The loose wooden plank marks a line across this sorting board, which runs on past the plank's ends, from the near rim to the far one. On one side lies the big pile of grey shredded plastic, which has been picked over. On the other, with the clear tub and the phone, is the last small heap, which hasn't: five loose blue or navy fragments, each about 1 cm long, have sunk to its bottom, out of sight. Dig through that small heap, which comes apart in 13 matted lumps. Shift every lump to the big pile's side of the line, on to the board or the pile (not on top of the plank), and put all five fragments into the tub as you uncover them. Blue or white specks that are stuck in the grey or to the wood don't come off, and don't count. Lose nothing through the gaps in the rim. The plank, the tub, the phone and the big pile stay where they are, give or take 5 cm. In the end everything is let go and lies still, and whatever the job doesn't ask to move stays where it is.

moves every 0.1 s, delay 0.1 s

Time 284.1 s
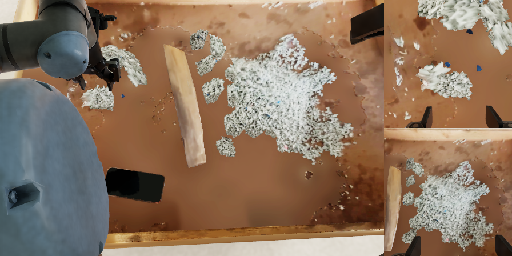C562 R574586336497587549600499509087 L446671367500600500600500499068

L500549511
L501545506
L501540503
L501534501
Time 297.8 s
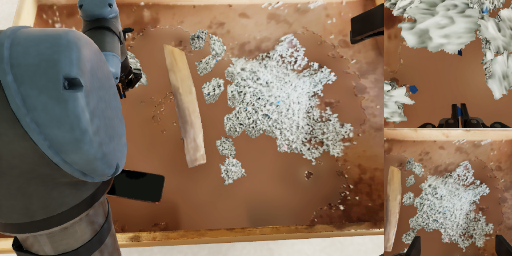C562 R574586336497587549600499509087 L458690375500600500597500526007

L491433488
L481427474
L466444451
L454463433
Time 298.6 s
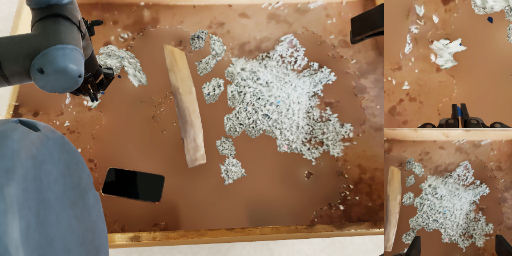C562 R574586336497587549600499509087 L444668355500600500597500526007

L438503406
L438503406
L438505406
L439506406
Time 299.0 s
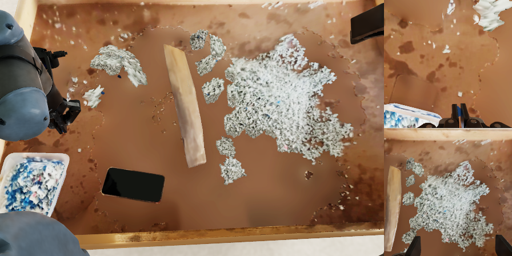C562 R574586336497587549600499509087 L428668333500600500597500526007

L448522419
L457538432
L472543454
L483544472
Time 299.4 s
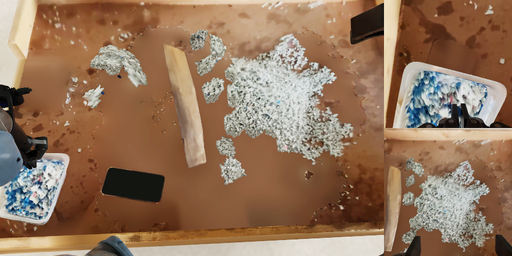C562 R574586336497587549600499509087 L415673313500600500597500526007

L491532485
L495521493
L497512497
L498506498
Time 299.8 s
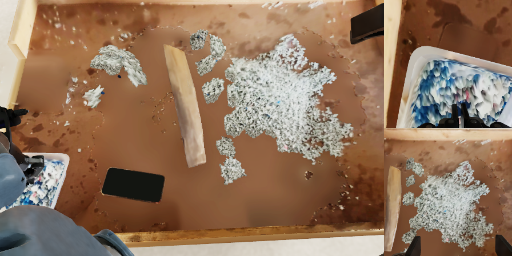C562 R574586336497587549600499509087 L412681307500600500597500526007

L499503499
L499502499
hold
hold
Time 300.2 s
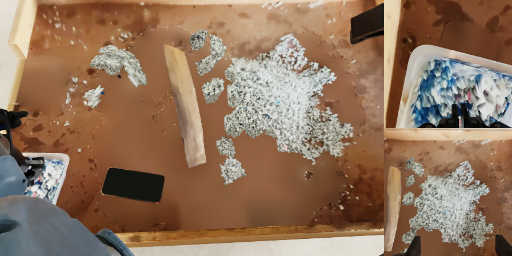C562 R574586336497587549600499509087 L412682307500600500597500526007

hold
hold
hold
L500499501500501500538
L500498501500501500538
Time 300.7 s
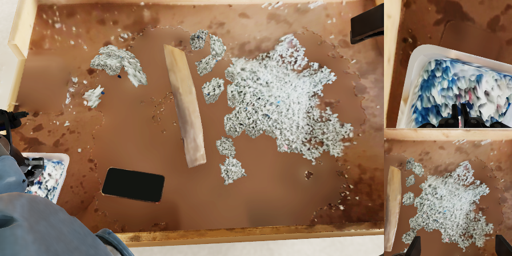C562 R574586336497587549600499509087 L412682307500600500597500526007

L501489502500501500538
L501481503500500500538
L507469519500505500533
L513461536500509500518
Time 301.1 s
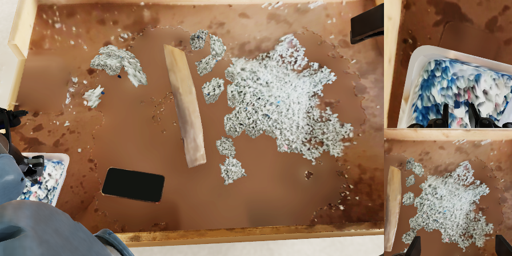C562 R574586336497587549600499509087 L412680307500600500597500525034

L523465561500520500500
L531473580500529500500
L537481594500539500500
L541488603500547500500
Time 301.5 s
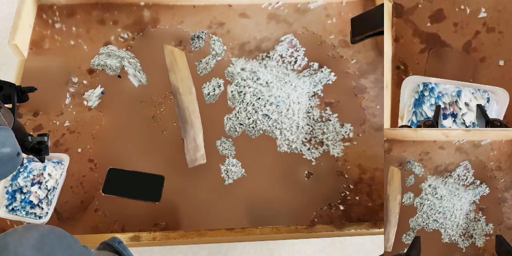C562 R574586336497587549600499509087 L416672320500600500599500511045

L543491607500551500500
L544493610500553500500
L542494606500549500500
L541495601500544500500
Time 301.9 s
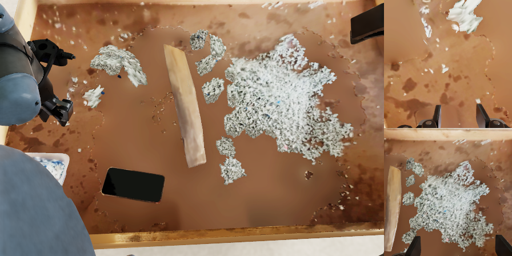C562 R574586336497587549600499509087 L426669345500600499596500470045

L534496583500533500500
L528497567500524500500
L519498545500515500500
L512499527500509500500
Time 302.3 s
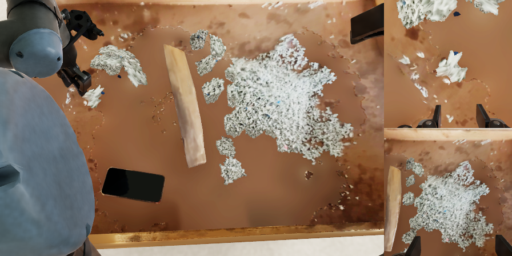C562 R574586336497587549600499509087 L434668366500600499582500443045

L506500515500505500500
L503500507
L502500503
hold
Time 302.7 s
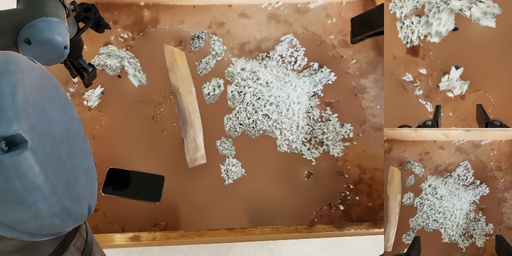C562 R574586336497587549600499509087 L436668371500600500579500438045

hold
hold
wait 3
L501507502500499500525
L502514504500499500525
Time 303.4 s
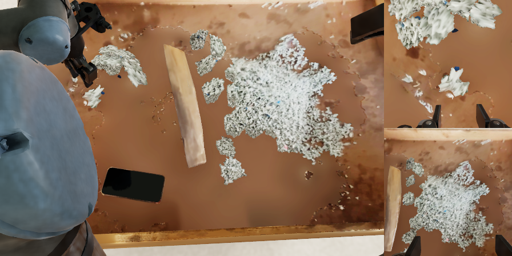C562 R574586336497587549600499509087 L436668371500600499578500438045

L505529509500499500525
L508542512500500500525
L508551511500500500518
L507556509
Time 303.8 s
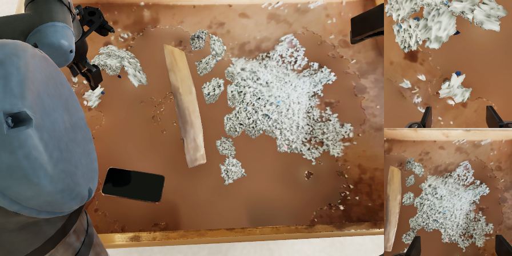C562 R574586336497587549600499509087 L437674373500600500579500438068

L505551506
L503544503
L501537501
L501531500
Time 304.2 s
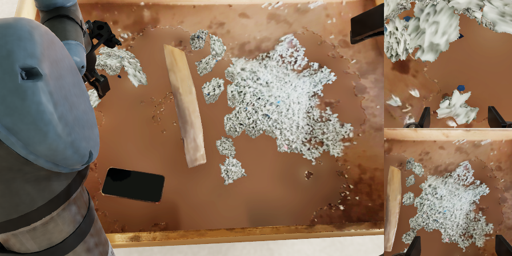C562 R574586336497587549600499509087 L439686375500600500579500438070

L500522500
L500514500
L500508500
L500504500
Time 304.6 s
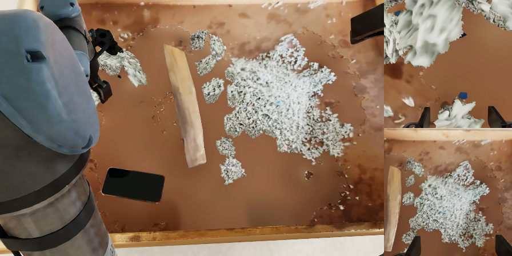C562 R574586336497587549600499509087 L439692375500600500579500438070

L500502500
hold
hold
hold
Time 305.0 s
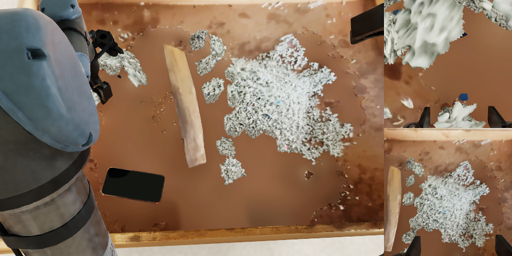C562 R574586336497587549600499509087 L439692375500600500579500438070

L500500499500500500460
L500500500500500500460
L500500500500500500460
L500500500
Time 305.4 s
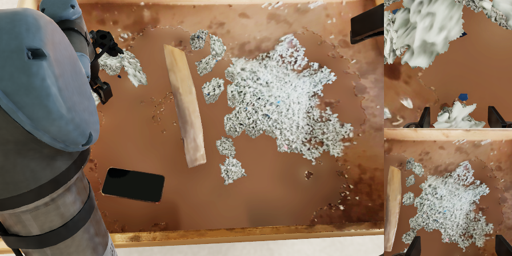C562 R574586336497587549600499509087 L439693375500600499579500438067

L500500500500500500460
L500501500500500500460
L500500500500500500460
L500500500500500500460
